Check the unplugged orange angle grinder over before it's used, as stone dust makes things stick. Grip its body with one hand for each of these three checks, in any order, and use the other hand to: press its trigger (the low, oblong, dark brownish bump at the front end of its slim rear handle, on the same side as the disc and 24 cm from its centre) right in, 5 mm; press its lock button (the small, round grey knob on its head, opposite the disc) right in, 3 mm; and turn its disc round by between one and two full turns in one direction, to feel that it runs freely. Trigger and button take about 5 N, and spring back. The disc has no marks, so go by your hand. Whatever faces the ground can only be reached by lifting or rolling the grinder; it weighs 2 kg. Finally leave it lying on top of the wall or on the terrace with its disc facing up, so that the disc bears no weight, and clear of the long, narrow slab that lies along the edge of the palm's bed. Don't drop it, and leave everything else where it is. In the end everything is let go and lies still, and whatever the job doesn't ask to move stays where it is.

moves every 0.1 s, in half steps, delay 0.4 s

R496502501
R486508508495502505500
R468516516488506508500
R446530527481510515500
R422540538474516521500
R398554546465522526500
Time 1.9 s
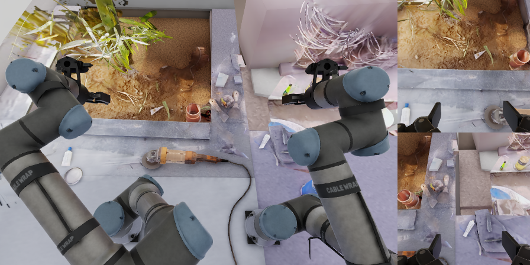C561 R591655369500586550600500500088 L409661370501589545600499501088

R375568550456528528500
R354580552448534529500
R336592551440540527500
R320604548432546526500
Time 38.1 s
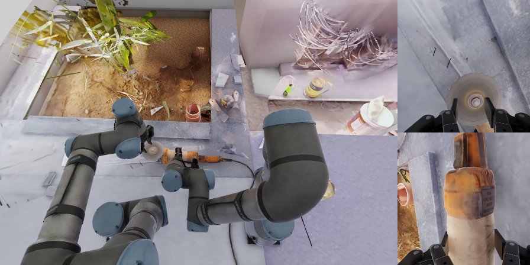C561 R480750354500578563494563422065 L445725354504600501545498589042

L509502504495490505500
L509502504495492505500
L509502504495492505500
L509502504495492503500
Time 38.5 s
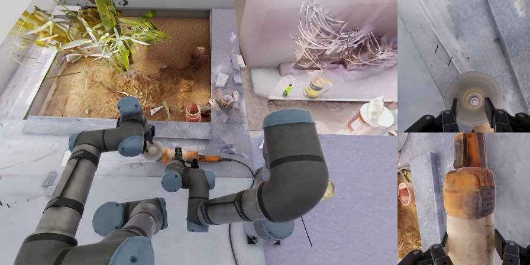C561 R480749354500577563494563423065 L446725355501600499540501592042

L509502504495492503500
L507502503495492503500
L507504503497492504500
L507504503497494504500
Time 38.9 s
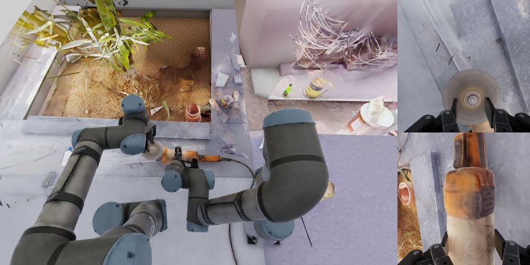C561 R479749354500577563494563423065 L447726355499600497537503593042

L508504501497494506500
L507502503497494506500
L507502503497494504500
L506502503497494504500
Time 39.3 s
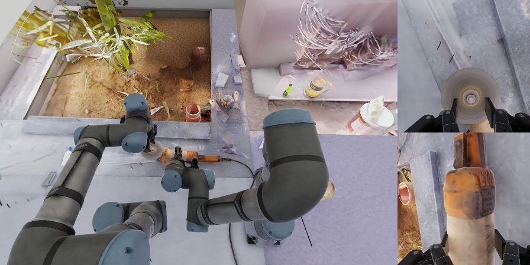C561 R479749354500578563494563423065 L448726356499600495534505594042

L506500501
L504500501
hold
hold
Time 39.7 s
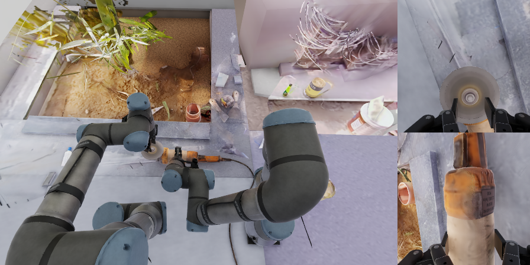C561 R479749354500578563494563422065 L449726356497600494531507595042

hold
hold
hold
hold
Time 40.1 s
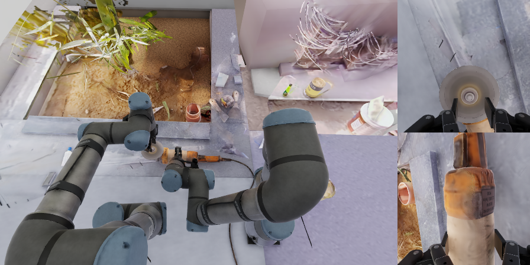C561 R479749354500578563494563422065 L449726356496600493530507595042

hold
L498506500
L498512500
L496516499
L496520497
L496520497498500498500
L496520497
L496516499
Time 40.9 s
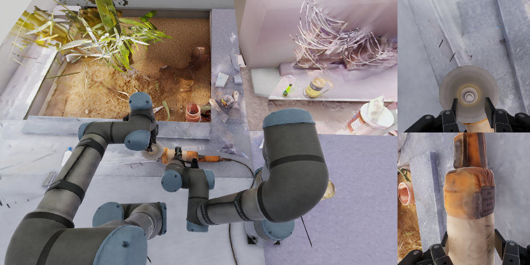C561 R479749354500578563494563422065 L449727356496600493530508595042

L498516500
L498514500
L498514500
L498512498
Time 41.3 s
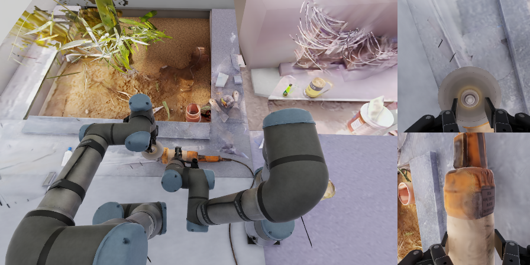C561 R479749354500578563494563423065 L449729356496600493530508595042

L498512498
L498510498
L498510500
L498508500
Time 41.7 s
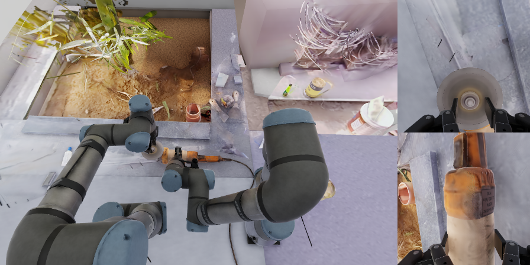C561 R479749354500578563494563423065 L449730356497600493530508595042

L500510500
L500510500
L500510498
L500510498
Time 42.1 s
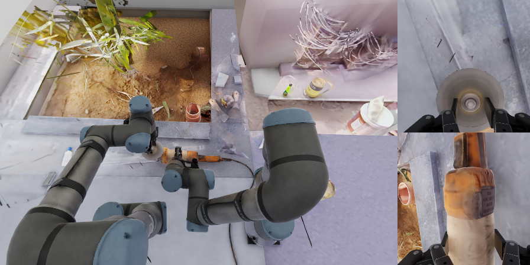C561 R479749354500578563494563423065 L449732356497600493530508595042

L498510498
L498510498
L498508498
L498506500500500500460
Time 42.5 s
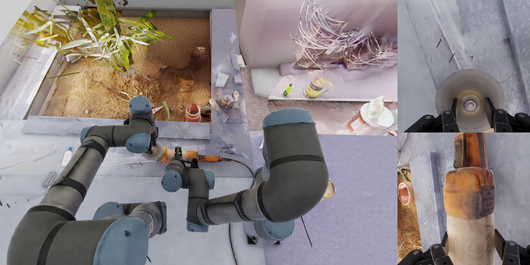C561 R479749354500578563494563423065 L449732356497600493530508595042

L500506500500500500460
L500504498500500500460
hold
L500502500500500500468
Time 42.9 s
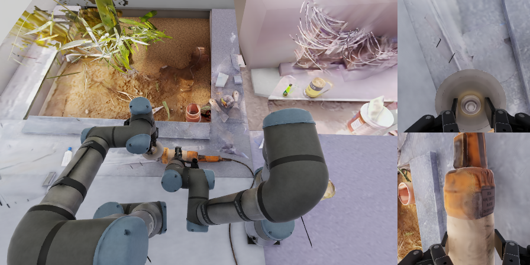C561 R479749354500578563494563423065 L449733356497600493530508595042

L500502498500500500470
L500502498500500500470
L500500498500500500470
hold
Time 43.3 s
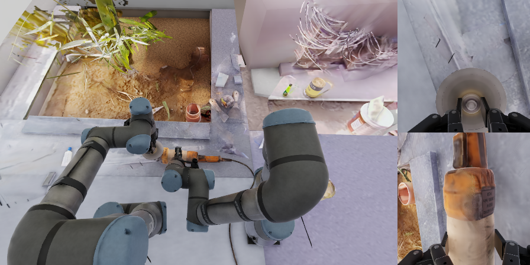C561 R480749354500578563494563423065 L449734356497600493530508595030

hold
hold
hold
hold
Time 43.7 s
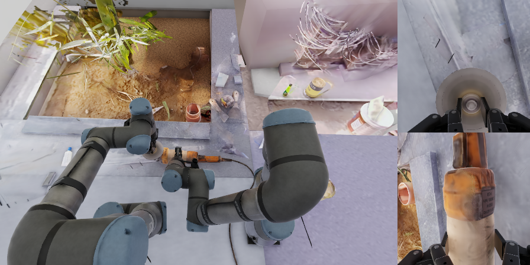C561 R480749354500578563494563423065 L449734356497600493530507595030

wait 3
L500500498498534498490
L500500498497568495490
L500500498495600493490
L500500498495620493490
L500500498496632491490
L500500498496636491490
L500500498496640491490
L500500498496640491490
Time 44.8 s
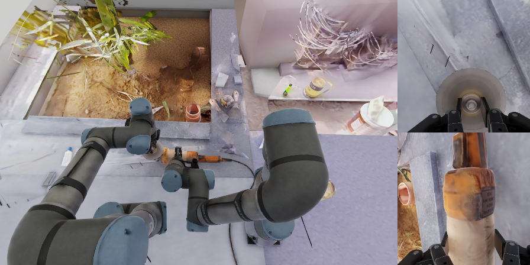C561 R480749354500578563494563423065 L449734356497600493556507582030

L500500498496640491490
L500500498496642491490
L500500498496642491490
L500500498496642491490
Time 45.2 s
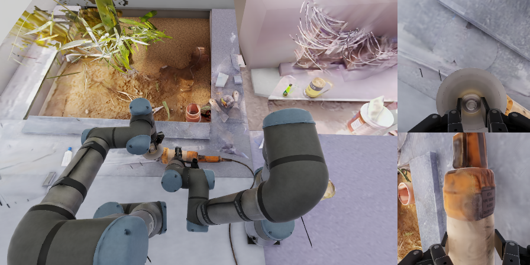C561 R480749354500578563494563422065 L449734356497600493592506538030

L500500498496640491490
L500500498494640491490
L500500498494640491490
L500500498494640491490
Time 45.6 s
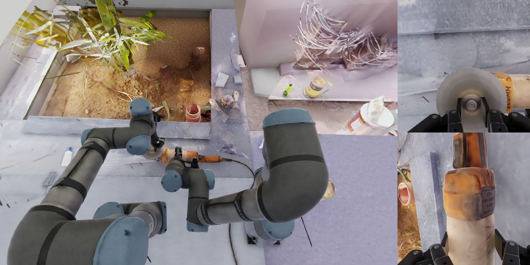C561 R480749354500578563494563422065 L448734356497600494598502480030

L500500498496642491490
L500500498496642491490
L500500498496642491490
L500500498496640491490
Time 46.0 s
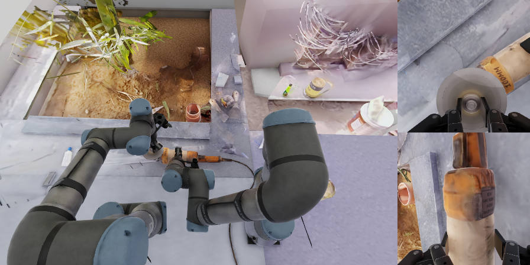C561 R480749354500578563494563422065 L448734356497600494575499434030

L500500498496640491490
L500500498496640491490
L501500496494640491490
L501500496494640491490
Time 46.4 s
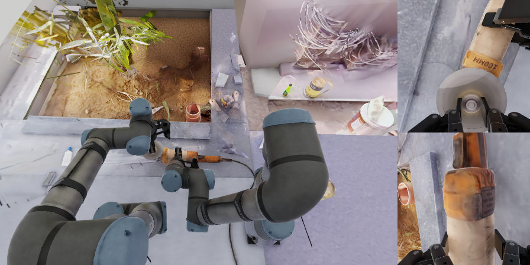C561 R480749354500578563494563422065 L448734356497600494518495402030

L501500496494640491490
L501500496494640491490
L500500498494642491490
L500500498494642491490
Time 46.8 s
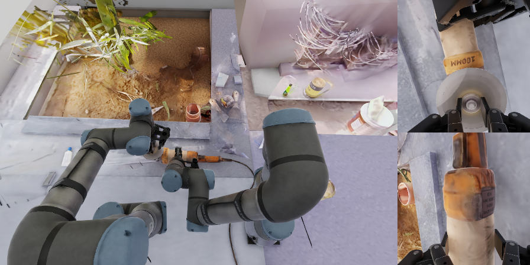C561 R480749354500578563494563422065 L448734356497600494460494408030

L500500498496642491490
L500500498496640491490
L500500498496640491490
L500500498496640491490
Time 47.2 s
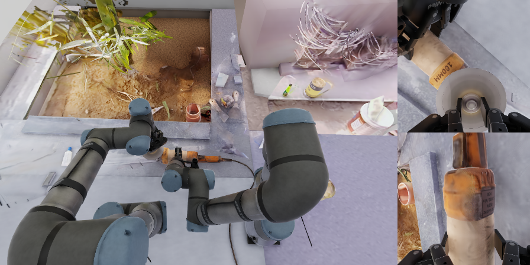C561 R480749354500578563494563422065 L448734356497600494420494440030

L500500498494640491490
L500500498494640491490
L500500498494642491490
L500500498494642491490
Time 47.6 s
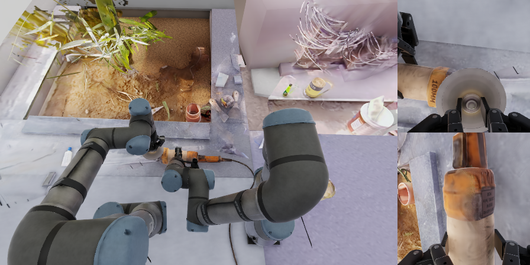C561 R480749354500578563494563422065 L449734356497600494400497495030

L500498498496642491490
L500498498496640491490
L500498498496640491490
L500498498496640491490
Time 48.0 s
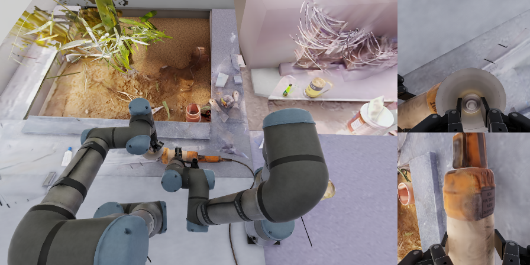C561 R480749354500578563494563422065 L449734356497600493418502558030

L500498498496640491490
L500498498496642491490
L500498498496642491490
L500498498496642491490
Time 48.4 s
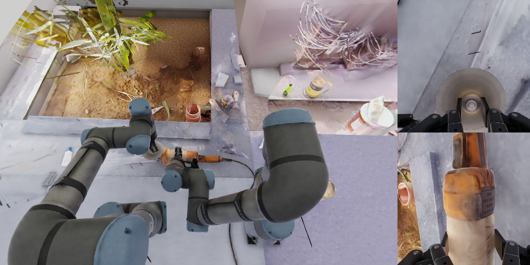C561 R480749354500578563494563422065 L449734356497600493464505593030

L500498498496642491490
L500500498496642491490
L500500498496640491490
L500500498496640491490
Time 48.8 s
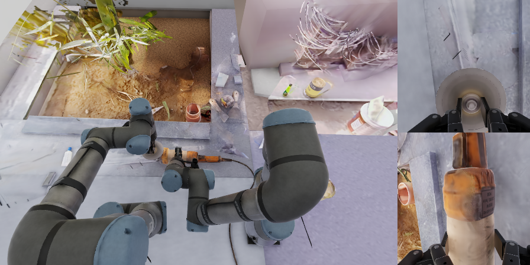C561 R480749354500578563494563422065 L448734356497600493523507597030

L500500498495606495490
L500498498496574497490
L500498498498542498490
L500498498498522500490
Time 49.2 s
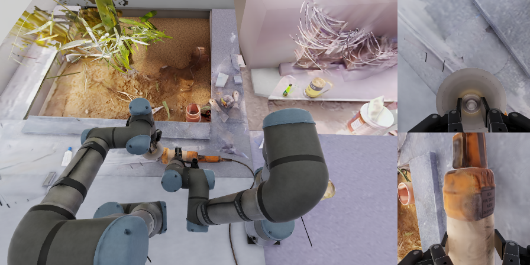C561 R480749354500578563494563422065 L448734356497600493573507568030

L500500498498510500490
hold
hold
hold
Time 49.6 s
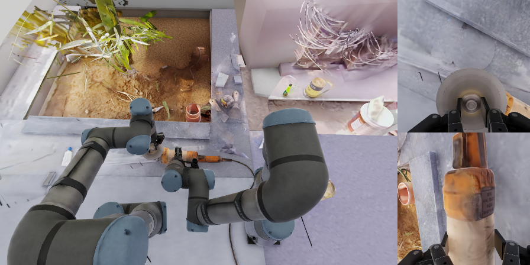C561 R480749354500578563494563422065 L448734356496600493590506543030

hold
L500500498500500500514
L500500498500500500512
L500498498500500500512
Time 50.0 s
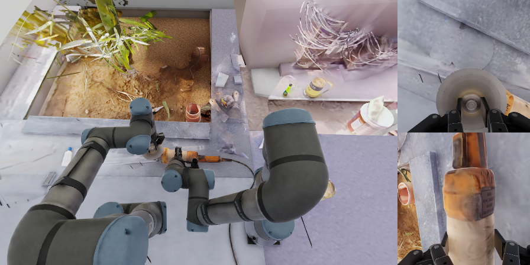C561 R480749354500578563494563422065 L448734356496600493591506541030

L500498498500500500512
L500498498500500500511
hold
hold
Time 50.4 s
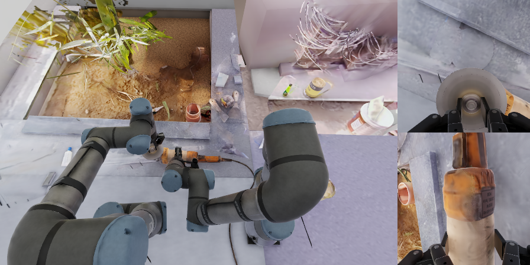C561 R480749354500578563494563422065 L448734356496600493591506541030

hold
hold
hold
hold
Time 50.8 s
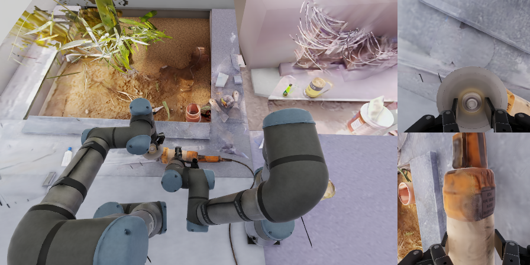C561 R479749354500578563494563423065 L448734356496600493591506541042

hold
L502488502
L502476502
L502474502
L511474506496504499494
R500502500500500502490 L521478508494508499494
R500504500 L530482512492510499494
R500506500501500504490 L538484515490512498490
R502508500 L542486516488514498500
R502508500501500504490 L544486516488514498500
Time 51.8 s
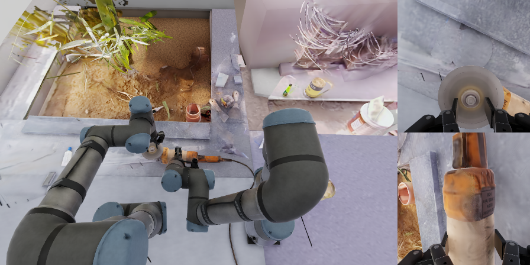C561 R479749354500578563494563423065 L449730356497600493591506541042

R502506500 L536490513490512498500
R500506500 L536494515490512498492
R500506500502500502490 L536500515490512498493
R500506500 L540502516490512498493
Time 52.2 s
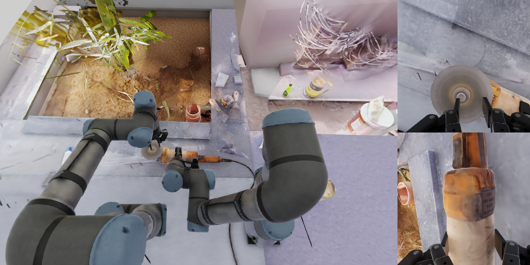C561 R479750354499578563493563422065 L453729358497599489593507536035

R500506500501500504490 L542506516490512498493
R500506500 L543506518490512498500
R500506500 L545506519490512500500
R502506500501500504490 L545506519490512500500
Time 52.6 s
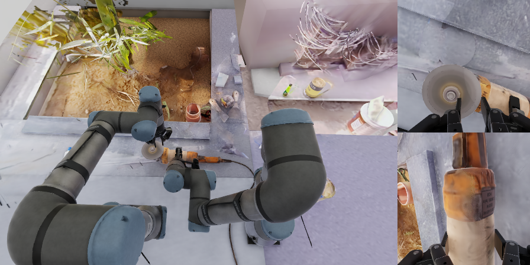C561 R479750354498578563492563423065 L457728359497599485595507531030

R502506500 L538506515492510500500
R502504500 L538506513492508499489
R500504500 L539506511492510499489
L543506510492510499489
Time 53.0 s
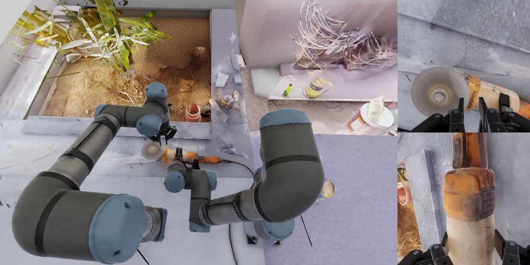C561 R479751354497577563491563423065 L463728362497598481596508525025

R500504500 L545506510490512498490
L547506511490512498500
L547508511490512498500
R500504500 L547508511490512498500
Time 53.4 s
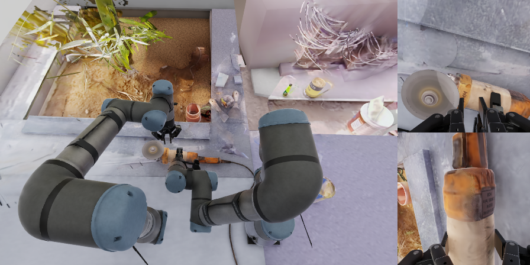C561 R479751354496577563490563423065 L468728364496598478597509521018

L546506507490510498495
L546506503492510499495
L547506499492510499495
L550506495492508499490
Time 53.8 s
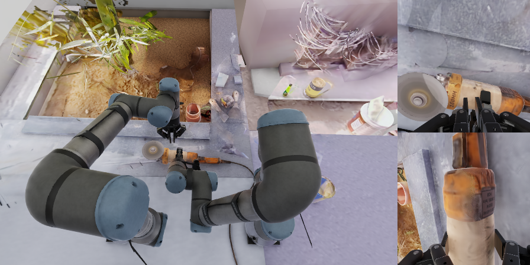C561 R479752354496577564490563423065 L474729365496597475598508516014

L550506493492508499500
R500500500 L550506493494508501500
L548506493494508501500
R500502500 L547506490494508501500
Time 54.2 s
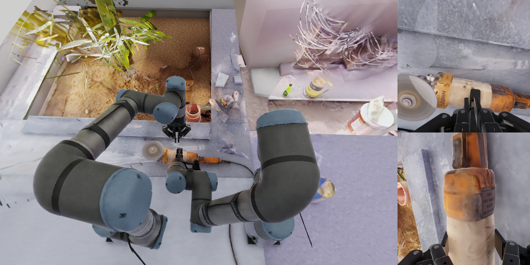C561 R479752354496577564490563423065 L478729365495596472599508512010

L547506488494508499500
L545506486494508499500
L546506484494508499500
L546506484494508499496
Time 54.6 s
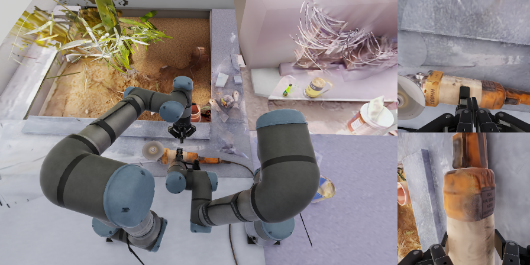C561 R479752354496577564490563423065 L485730365494595469599508508004

R500502500 L548506485494506499514
L548506483492506499500
L539506487494506499500
R502502500 L537506487494506499500
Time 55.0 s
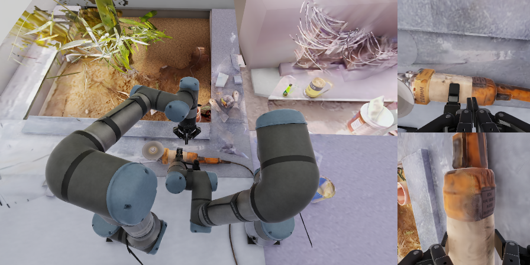C561 R479752354496577564490563423065 L491730363494594467600508505004

L537506485494506499492
L542506483494506499483
R500502500 L544508484494508501484
L546508482494508501484
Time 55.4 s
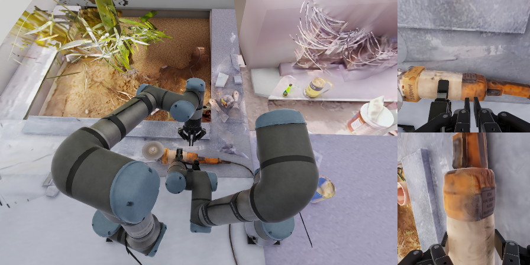C561 R479753354496577564490563423065 L496731361494594465600508502018

L546508482494508501493
L544508484494508499500
L538514481494506499500
L534520480494506499500
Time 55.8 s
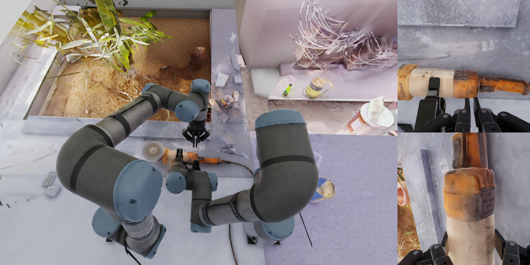C561 R479753354496577564490563423065 L501731359493593463600507499001

L528526479496504499498
L526528479
L522528480498504500498
L520526479
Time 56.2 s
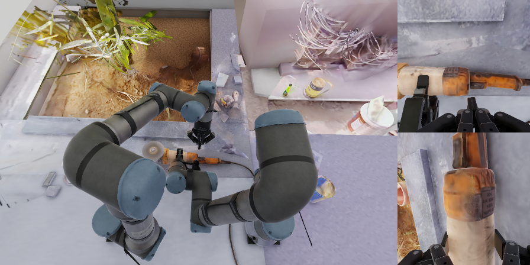C561 R479753354496577564490563423065 L506732357492592461600507496002

L514526482
L509526483
L505526485
L501524486
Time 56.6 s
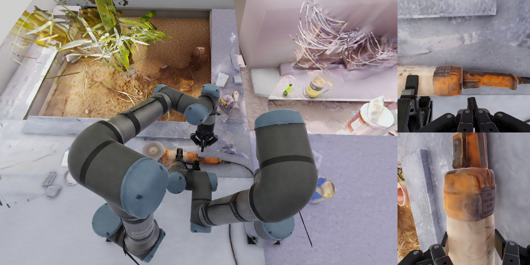C561 R479753354496577564490563423065 L509735355492592461600507494002

L500522488
L500522490
L500520490
L500518492
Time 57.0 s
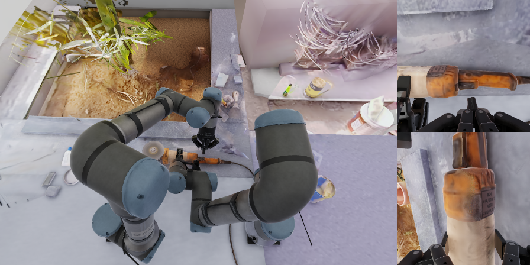C561 R479753354496577564490563423065 L510737353492591460600506494002

L500516492
L498516491
L500514492
L499514494
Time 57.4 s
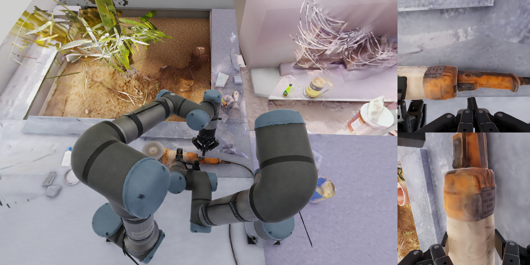C561 R479753354496577564490563423065 L510740352492591460600506493002

L499512494
L499512494
L499512494
L499512494
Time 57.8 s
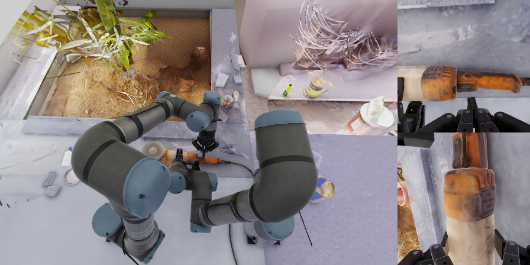C561 R479753354496577564490563423065 L510741351492591460600506493002

L499512494
L499512494
L499512494
L499512494
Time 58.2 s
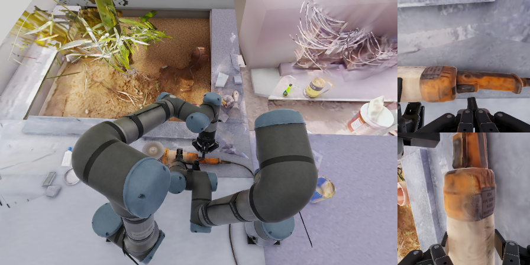C561 R479753354496577564490563423065 L510742351492591460600506493002

L499510494
L499510496
L499508496
L498506498
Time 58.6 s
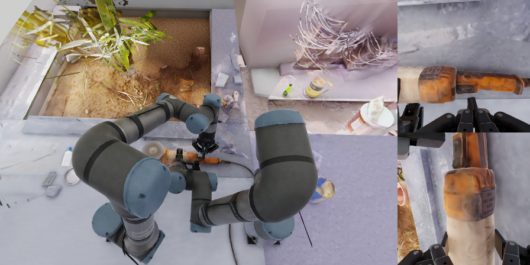C561 R479753354496577564490563423065 L510743350492591460600506493002

L498506498
L498504498
L498504498
hold
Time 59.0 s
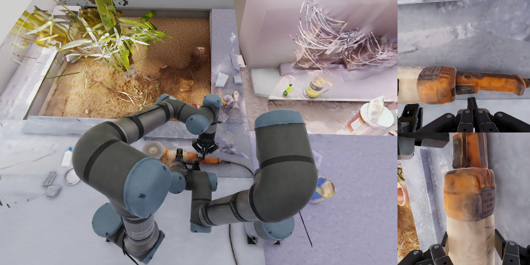C561 R479753354496577564490563423065 L510744350491591460600506493002

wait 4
L500500502
L500502502
L500504502
L498506502
L498508502498500500498
L498508500
L498508502
L498508500
L498508500
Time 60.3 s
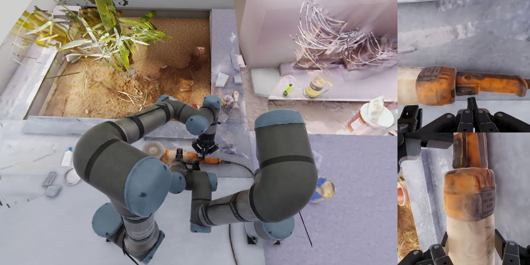C561 R479753354496577564490563423065 L510745350491591460600507493002

L498508500
L498508502
L498506502
L498506502
